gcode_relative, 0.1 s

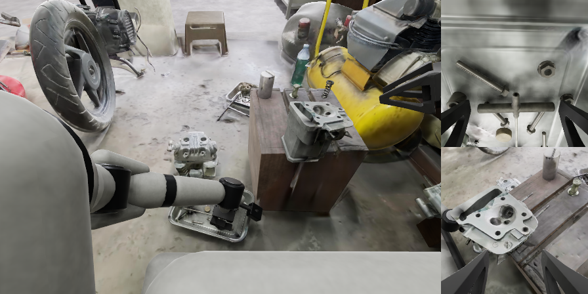R 425 -257 485, 44 71 -55, 78 -60 -15, 49. L 398 55 26, 3 11 -99, -96 28 0, 86. Base. Camera 66 61 723, 68 1 -73, 1 -100 -1

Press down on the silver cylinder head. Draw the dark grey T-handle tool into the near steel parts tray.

T1 G91 G1 X0.0 Y0.0 Z0.0 A0.0 B0.0 C0.0 S49.7
T2 G91 G1 X2.2 Y-0.8 Z11.8 A-0.2 B-0.5 C0.0 S86.7
